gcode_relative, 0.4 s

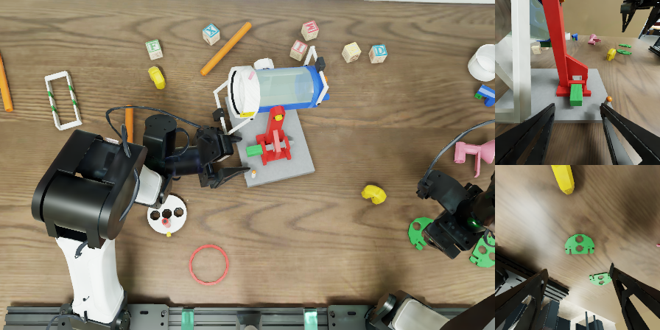R 178 -366 97, 0 0 -100, 67 -74 0, 85. L 332 19 43, 24 -93 -28, -97 -25 -1, 64. Camera 40 33 856, 32 -3 -95, 0 -100 4

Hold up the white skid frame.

T1 G91 G1 X0.0 Y0.0 Z0.0 A0.0 B0.0 C0.0 S86.2
T2 G91 G1 X-3.6 Y12.7 Z4.5 A0.0 B-0.1 C0.0 S64.7
